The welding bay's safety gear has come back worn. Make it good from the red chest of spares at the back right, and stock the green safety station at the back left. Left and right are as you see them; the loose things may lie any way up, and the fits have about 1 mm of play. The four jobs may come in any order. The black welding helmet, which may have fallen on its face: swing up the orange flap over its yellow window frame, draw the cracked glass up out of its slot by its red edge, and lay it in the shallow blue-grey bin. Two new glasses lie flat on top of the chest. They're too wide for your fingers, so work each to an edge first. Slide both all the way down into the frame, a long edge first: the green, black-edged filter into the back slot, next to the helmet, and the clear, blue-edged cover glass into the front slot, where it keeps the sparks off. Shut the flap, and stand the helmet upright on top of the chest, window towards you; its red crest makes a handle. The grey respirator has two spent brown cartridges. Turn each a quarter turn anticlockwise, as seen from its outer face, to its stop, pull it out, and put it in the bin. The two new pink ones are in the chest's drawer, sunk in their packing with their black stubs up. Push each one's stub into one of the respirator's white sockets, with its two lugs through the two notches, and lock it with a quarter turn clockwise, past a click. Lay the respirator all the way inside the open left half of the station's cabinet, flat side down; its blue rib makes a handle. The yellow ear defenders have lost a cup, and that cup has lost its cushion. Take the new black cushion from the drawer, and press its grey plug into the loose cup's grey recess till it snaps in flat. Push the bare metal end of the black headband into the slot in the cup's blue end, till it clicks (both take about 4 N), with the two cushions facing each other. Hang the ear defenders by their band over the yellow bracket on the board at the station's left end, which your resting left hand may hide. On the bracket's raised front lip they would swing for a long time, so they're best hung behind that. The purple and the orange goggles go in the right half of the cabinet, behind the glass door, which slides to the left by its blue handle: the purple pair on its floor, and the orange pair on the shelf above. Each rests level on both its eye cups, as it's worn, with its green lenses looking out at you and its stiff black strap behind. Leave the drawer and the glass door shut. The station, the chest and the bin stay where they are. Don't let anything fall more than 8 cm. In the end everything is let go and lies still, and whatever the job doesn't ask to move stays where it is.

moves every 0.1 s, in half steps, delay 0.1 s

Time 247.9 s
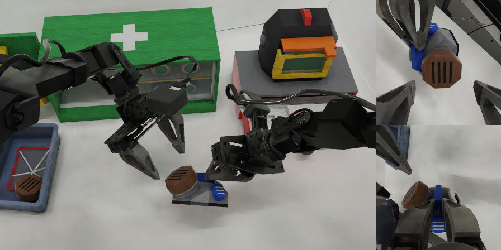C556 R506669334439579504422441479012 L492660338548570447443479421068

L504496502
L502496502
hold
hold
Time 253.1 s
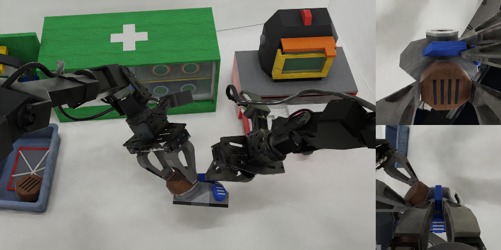C556 R506670334439579504422441479012 L497667333552569450561429466056

hold
L496494506498496504490
L493490508496492506490
L496490506496494504490
L497490508
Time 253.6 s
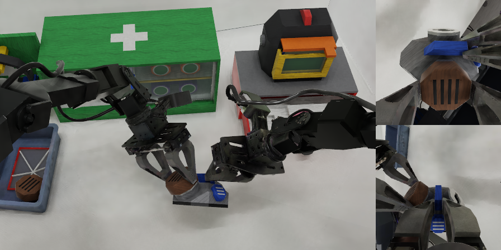C556 R506669334438579504422440479012 L496667332551569449564430470056

L495486514502500498490
L491482517
L486478521504502496490
L486476523506502496490
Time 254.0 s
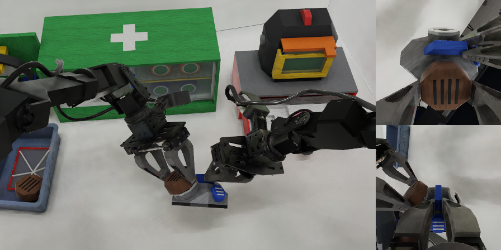C556 R505669334438578504423440479012 L495666333551568448564429470056

R504504500 L488478523506500496490
R506506498 L490482521506500496490
R506508496 L492484519506500496490
R506508498 L493484517506498496490
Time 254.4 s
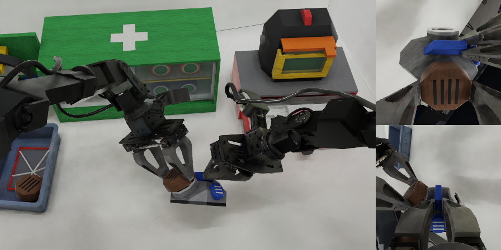C556 R505668334438578504423440479012 L495665333551568448564429469056

R506508498 L493486517
R504506498 L495488516
L499492512
R498500496 L504494506
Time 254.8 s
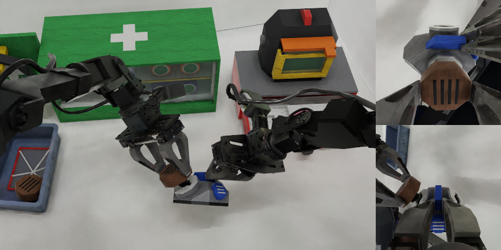C556 R506669335439579504422441479012 L494663335552569450563429468056

R496498496 L502498502
R496500496
R496498496
hold
